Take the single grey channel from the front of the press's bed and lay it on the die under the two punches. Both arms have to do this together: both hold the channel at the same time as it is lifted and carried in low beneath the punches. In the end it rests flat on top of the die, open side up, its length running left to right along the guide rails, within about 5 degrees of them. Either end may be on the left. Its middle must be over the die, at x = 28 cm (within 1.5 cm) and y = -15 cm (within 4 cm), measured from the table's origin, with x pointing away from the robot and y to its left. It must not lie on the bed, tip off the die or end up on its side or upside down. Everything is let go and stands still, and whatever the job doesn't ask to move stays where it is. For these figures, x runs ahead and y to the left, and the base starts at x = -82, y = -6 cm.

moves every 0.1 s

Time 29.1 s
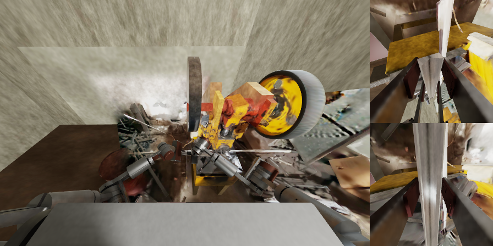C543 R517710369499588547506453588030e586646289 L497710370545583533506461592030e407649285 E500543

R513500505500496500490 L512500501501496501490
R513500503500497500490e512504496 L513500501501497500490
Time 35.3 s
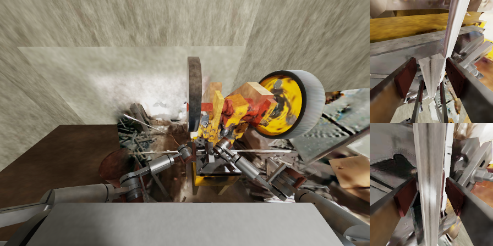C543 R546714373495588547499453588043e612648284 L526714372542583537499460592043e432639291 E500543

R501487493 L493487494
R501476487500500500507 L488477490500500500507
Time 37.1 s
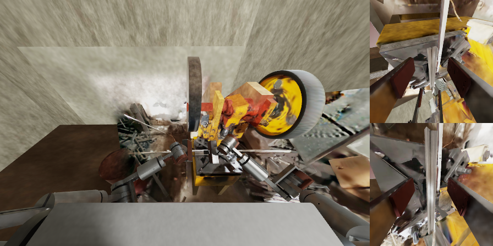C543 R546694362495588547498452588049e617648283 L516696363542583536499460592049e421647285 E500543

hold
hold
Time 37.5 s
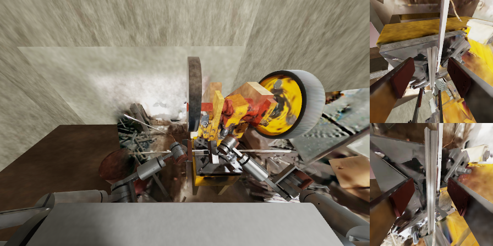C543 R546694362495588547498452588049e617648283 L516696363542583536499460592049e421647285 E500543

done
